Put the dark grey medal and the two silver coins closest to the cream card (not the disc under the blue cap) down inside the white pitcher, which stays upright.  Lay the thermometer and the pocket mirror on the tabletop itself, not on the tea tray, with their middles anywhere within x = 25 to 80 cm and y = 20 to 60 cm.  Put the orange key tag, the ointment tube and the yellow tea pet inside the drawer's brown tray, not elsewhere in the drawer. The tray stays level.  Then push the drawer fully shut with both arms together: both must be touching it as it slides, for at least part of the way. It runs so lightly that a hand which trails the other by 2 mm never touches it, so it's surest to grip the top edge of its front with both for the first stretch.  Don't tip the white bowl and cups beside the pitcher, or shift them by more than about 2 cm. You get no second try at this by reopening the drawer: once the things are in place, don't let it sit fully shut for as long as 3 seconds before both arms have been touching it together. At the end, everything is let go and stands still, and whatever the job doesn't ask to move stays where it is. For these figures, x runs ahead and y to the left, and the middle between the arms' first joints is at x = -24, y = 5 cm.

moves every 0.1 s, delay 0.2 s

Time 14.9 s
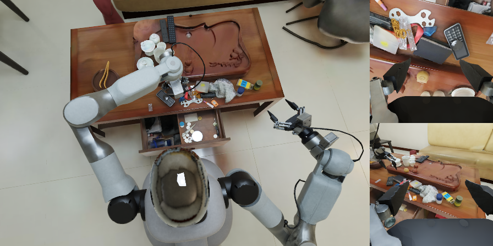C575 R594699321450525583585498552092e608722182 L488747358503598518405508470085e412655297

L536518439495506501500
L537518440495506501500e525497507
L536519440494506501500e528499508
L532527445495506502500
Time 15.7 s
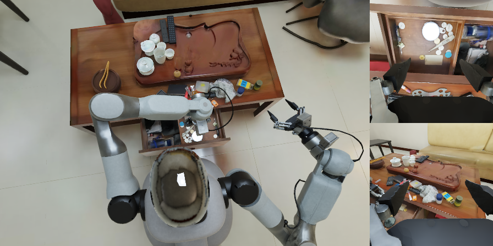C575 R594699321450525583585498552092e608722182 L515767313501600504401502483085e430659303

L503569493e500575514
L501563496
L501555497497500500500
L502537500
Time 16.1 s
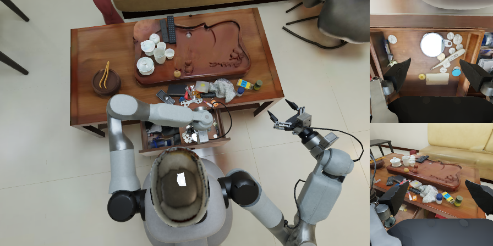C575 R594699321450525583585498552092e608722182 L517794308500600502401500486085e434681309

L501524500
L501510501
L500503500
L501500501
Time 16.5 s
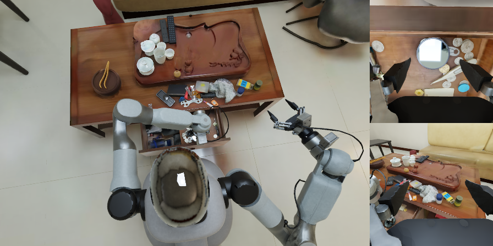C575 R594699321450525583585498552092e608722182 L517807307500600500401500486085e435695309

hold
L501505501
L502510502
L502513501
L502513501
